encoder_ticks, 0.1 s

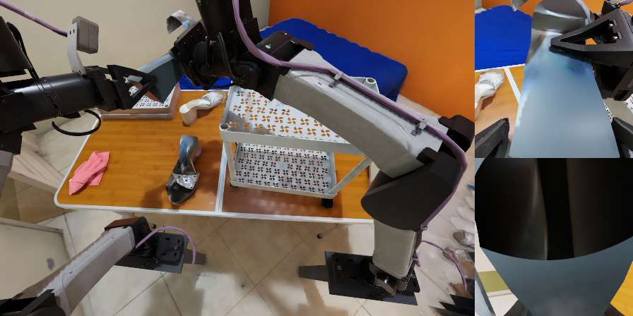R joints 54 120 127 -25 -4 80, 354 196 380, 50 81 -31, -4 -34 -94, 31. L joints 13 53 71 -46 44 0, 269 251 388, 77 -54 -34, -44 -84 32, 72. Camera -28 11 620, 50 10 -86, 11 -99 -5
2659,3415,3496,1760,2002,2963,31,2192,2656,2860,1520,2551,2053,72

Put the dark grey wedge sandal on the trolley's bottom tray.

2659,3415,3496,1760,2002,2963,0,2164,2664,2842,1563,2524,2034,72
